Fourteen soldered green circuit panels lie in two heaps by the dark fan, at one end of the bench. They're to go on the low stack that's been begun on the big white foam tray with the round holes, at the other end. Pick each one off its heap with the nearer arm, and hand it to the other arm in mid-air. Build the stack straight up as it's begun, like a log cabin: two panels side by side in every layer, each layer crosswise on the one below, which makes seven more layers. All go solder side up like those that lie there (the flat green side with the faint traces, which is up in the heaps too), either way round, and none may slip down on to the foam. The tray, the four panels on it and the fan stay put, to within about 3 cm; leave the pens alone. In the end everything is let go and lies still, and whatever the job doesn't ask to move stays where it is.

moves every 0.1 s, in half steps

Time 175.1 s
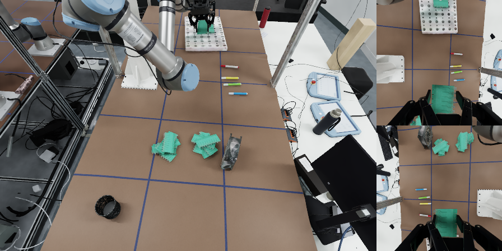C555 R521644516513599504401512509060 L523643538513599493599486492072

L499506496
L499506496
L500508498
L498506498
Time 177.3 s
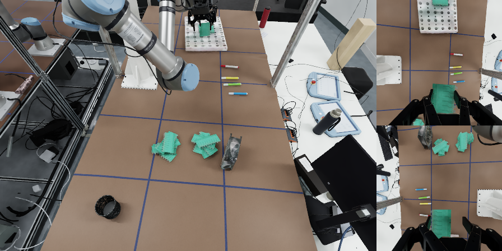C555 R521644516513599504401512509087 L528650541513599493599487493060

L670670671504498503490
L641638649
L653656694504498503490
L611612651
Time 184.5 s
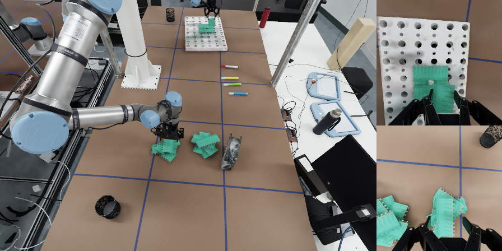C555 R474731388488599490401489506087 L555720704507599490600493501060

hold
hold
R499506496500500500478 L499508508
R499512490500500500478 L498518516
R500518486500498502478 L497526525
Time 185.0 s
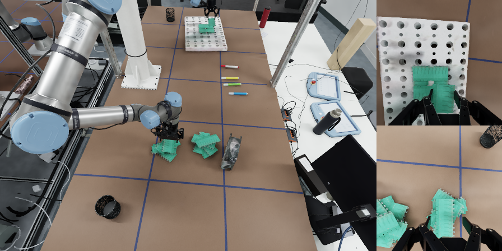C555 R473731388488599490401488506082 L555721704507599490600493501060

R500520484 L496534531
R500522482498498502489 L496536531500498500490
R502522484 L496536531
R502516488 L497530525
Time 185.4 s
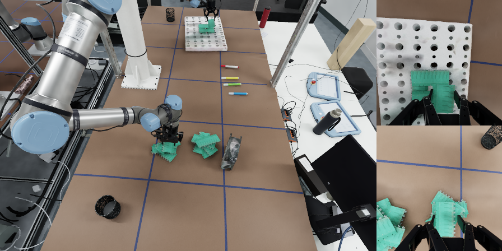C555 R473734385487599490401487506065 L555725708507599490600493501060

R501516490 L497528521
R501516492 L498528516502498502490
R501518494 L498528514
R501518496 L500528512
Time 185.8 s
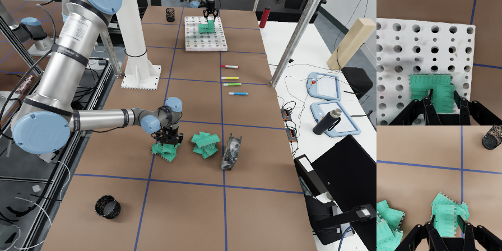C555 R473736384487599489401487505065 L554728710507599491600493502060

R502518498 L501526510
R502516498 L501524508
R500514498 L501522508
R500514498 L501520506
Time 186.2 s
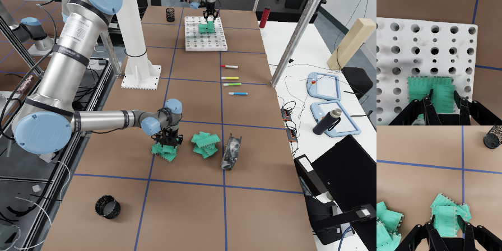C555 R473737383487599489401487505065 L554731711506599491600494502060

R500512500500498500500 L501518506
R502510500 L501516504
R502510500 L501516504
R502508500 L501514504
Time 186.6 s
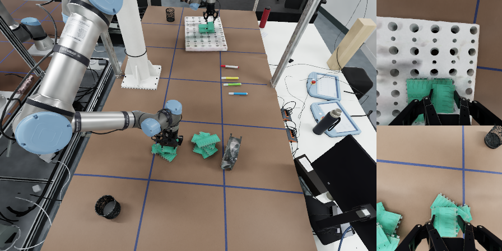C555 R472739383486598489401487505065 L554733712506599491600494502060

R502508500 L501512504
R502508502 L500512502
R502506502 L500510502502498500490
R502506502 L500510502
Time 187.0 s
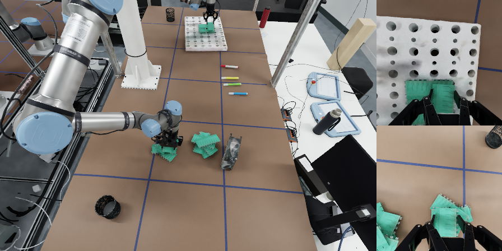C555 R472739382486598489401487505065 L554734713507599492600494502060

R502506502 L500510500
R502508502 L500508500
R502508502 L500508500
R502508502 L502508498
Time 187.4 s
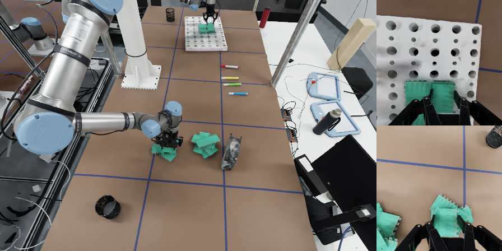C555 R472740382486598489401487505065 L554735713507599492600494503060

R503508504 L502508498
R501508504 L502508498
R501506504 L502508498
R501506504 L500508498
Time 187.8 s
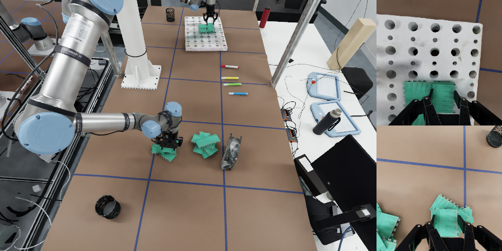C555 R472741382486598489401487505065 L555736713507599492600494503060

R502506502 L500508498
R502506502 L500506498
R502506502 L500506498
R503504504 L502504500
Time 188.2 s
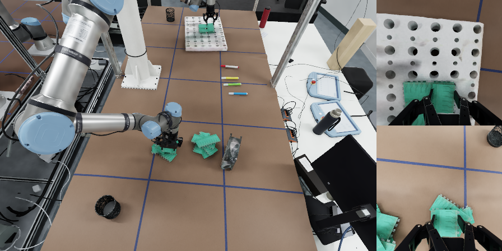C555 R472742382486598489401487505065 L554737713507599492600494503060

R503502504
R503502504
R503500504
R503500504
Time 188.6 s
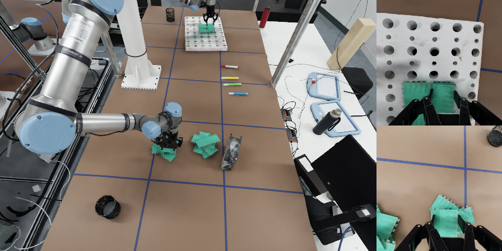C555 R472742382487598489401487505065 L555737713507599492600494503060

hold
hold
hold
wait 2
L498500498500500500514
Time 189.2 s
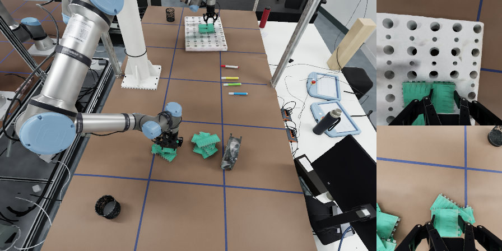C555 R472742382487599489401487505065 L555737713507599492600494503060

R500498500 L498500500500500500511
L498500500500500500511
L498500500500500500511
R500498500500500500493 L498500500500500500508
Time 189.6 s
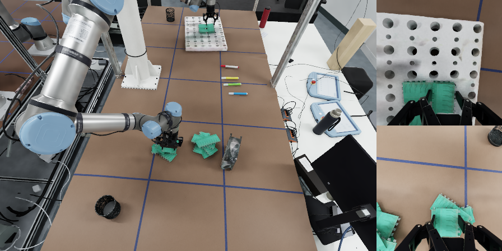C555 R472742383487599489401487504065 L555737713507599492600494503071

R500498498500500500493
R500486498500500500493 L500486500
R500472498 L500472500
R507446519500500500466 L497444478500500500509
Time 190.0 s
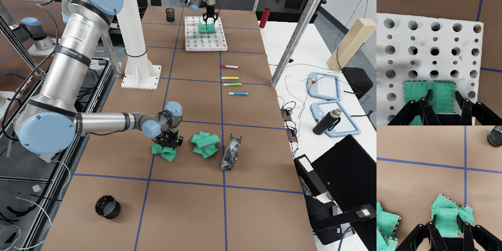C555 R473740383487599489401487504060 L554736712507599492600494503070

R513422541500500498467 L494420458500502500509
R524406575502500498467 L486406421500502500518
R534398604503500496490 L479398390500502500517
R541394628503502494490 L475396368500502500510
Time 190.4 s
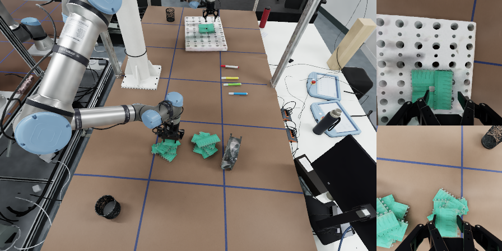C555 R475730390488599490401488504060 L553726704507599492600494502083

R547394643505502493490 L470396353500502498509
R537418614503502494490 L477420384
R538418616503502494490 L474420380502502498500
R538418620503500494490 L474418378
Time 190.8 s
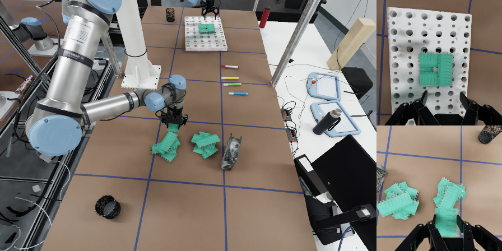C555 R480719405490599491401491505060 L550715689507599492600493501088

R544410633505500493490 L472412365502504500500
R547404643505500491490 L470404353
R535424612503500494490 L478424382
R536422616503502494490 L476422380
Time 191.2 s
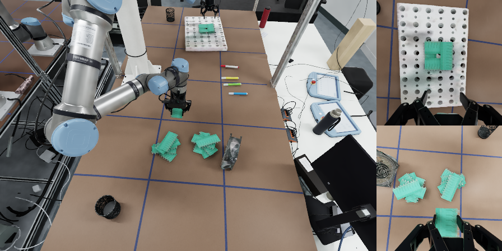C555 R485708421493600493400494505060 L547704673507599493600493500088

R538418620503502494490 L476420376500504498500
R542410634505502493490 L474412362
R547402645505502493490 L470404351
R535424614503500494490 L476424382
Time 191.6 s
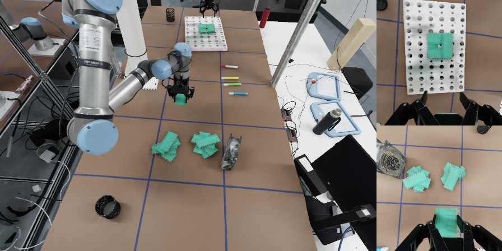C555 R490698436496600495400496506060 L544695657508599493600492499088

R536422616503500494490 L476422380502502498500
R538418620503500494490 L476420376
R542410634505500493490 L474412362502504498500
R545402645505502493490 L470404351
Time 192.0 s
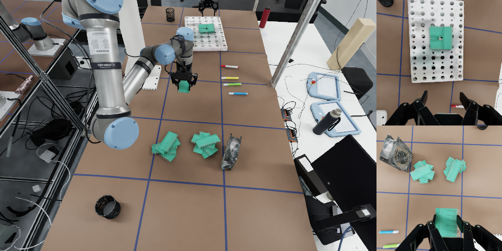C555 R495688450499600496400499506060 L541685642508599493600492498088

R535422614503502494490 L476424382
R536420618503502494490 L476422380
R538418620503502494490 L476420376500502498500
R542410634503500494490 L474412362500504498500
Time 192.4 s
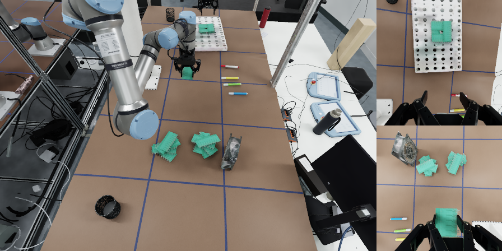C555 R500678465501600498400502507060 L538675627509599493600491497088

R547404645505500493490 L470404351
R535424614503500494490 L476424382
R536422618503500494490 L474420380
R538420620503502494490 L474418376502502500500
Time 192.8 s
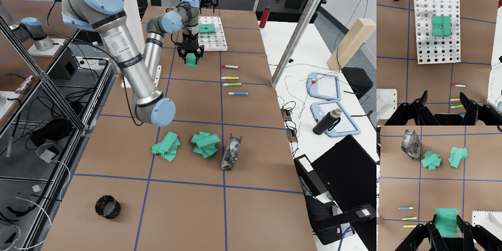C555 R505668480504600499400504507060 L535665611509599493599490495088

R542412634503502494490 L472410363
R547404645503502494490 L470402351502504498500
R535424614503502494490 L476424382
R536420618503500494490 L476422380
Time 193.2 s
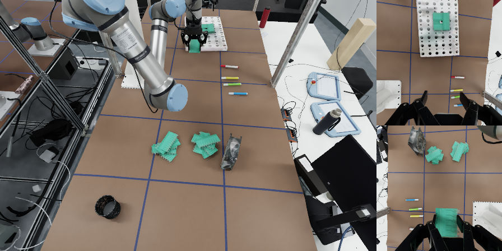C555 R510658495507600501401507507060 L532655595510599494599490494088

R538418622503500494490 L476420376
R542410636503500494490 L472412363502504500500
R545402645505502493490 L470404351
R535422614503502494490 L476424382
